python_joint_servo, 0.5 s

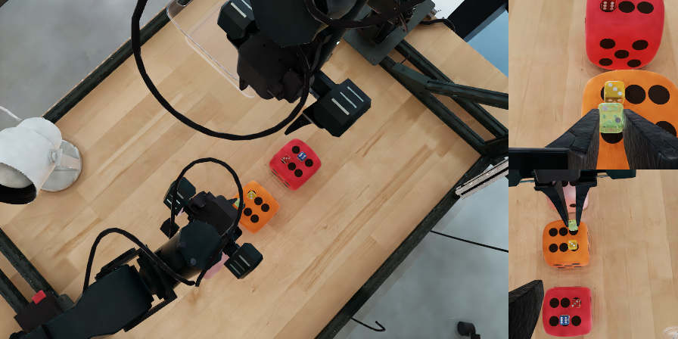R joints 5 88 98 -68 2 5, -16 -93 309, -1 51 -86, 100 -3 -3, 79. L joints -9 95 52 -1 -8 -9, -66 31 117, 0 -73 -68, -100 -1 0, 13. Camera -105 21 705, 11 -10 -99, -71 -71 0
right.servo_j([0.094, 1.529, 1.706, -1.194, 0.030, 0.085])
right.gripper.move(0.079)
left.servo_j([-0.154, 1.653, 0.905, -0.017, -0.148, -0.164])
left.gripper.move(0.013)

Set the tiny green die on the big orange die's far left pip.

right.gripper.move(0.080)
left.servo_j([-0.159, 1.671, 0.893, 0.022, -0.144, -0.151])
left.gripper.move(0.000)
